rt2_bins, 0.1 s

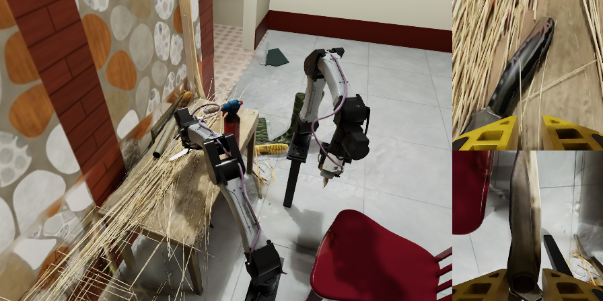R -118 -78 537, 8 7 -99, 100 -5 8, 23. L 397 -148 459, 11 -64 -76, -99 -16 0, 16. Camera -30 757 1324, 24 -70 -67, -95 -32 0

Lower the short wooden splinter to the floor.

0 110 136 119 124 127 145 255 128 128 128 128 128 128 211
